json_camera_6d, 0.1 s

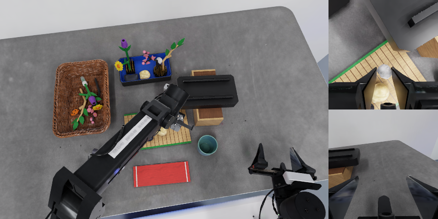R 329 115 616, 11 -82 56, 99 13 0, 88. L 21 29 739, 16 6 99, 88 44 -17, 28. Camera 743, 0 -36 -93
{"right": {"position": [0.329, 0.115, 0.616], "rotation": [0.075, -0.552, -0.831, 0.992, 0.130, 0.003], "gripper": 0.088}, "left": {"position": [0.021, 0.029, 0.739], "rotation": [0.439, -0.898, -0.013, 0.885, 0.435, -0.166], "gripper": 0.028}}

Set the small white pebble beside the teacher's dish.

{"right": {"position": [0.329, 0.115, 0.616], "rotation": [0.075, -0.552, -0.831, 0.991, 0.130, 0.003], "gripper": 0.088}, "left": {"position": [0.022, 0.027, 0.728], "rotation": [0.442, -0.897, -0.014, 0.883, 0.438, -0.169], "gripper": 0.000}}
